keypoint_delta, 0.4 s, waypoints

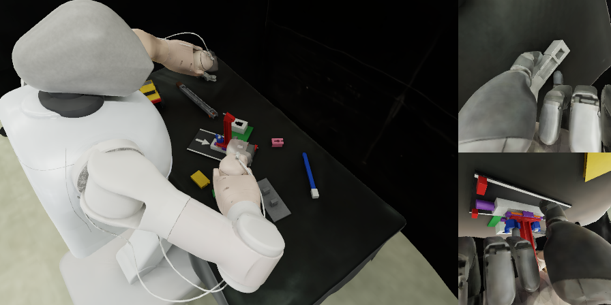R 1 883 666, -10 91 40, -56 28 -78, 58, tips -54 -63 201, -50 -132 201, -22 -78 97, -3 -80 91, 16 -85 80. L -136 929 1202, -49 71 51, 71 -1 70, 36, tips -45 75 196, -44 121 197, -25 78 97, -3 80 93, 15 86 83. Camera 950, -1 79 61, 100 1 0

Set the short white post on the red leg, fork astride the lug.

R500500500503499504498501497t500499500i500501500 L497507503496501494507501506t501503499i501497499m500500500
